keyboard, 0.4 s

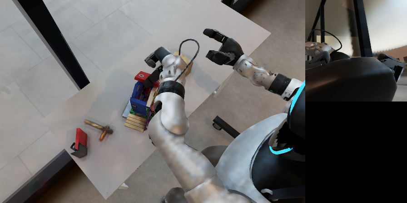R 191 499 439, -78 -62 -5, -16 12 98, 92, tips -25 29 129, -30 134 124, -51 43 53. L -6 558 327, -64 71 -28, 30 57 76, 54, tips 21 47 129, 19 106 127, 47 33 51. Camera 719, 0 91 41, 100 0 0

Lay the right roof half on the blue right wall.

R> z6 L> a1 f4 s3 x25
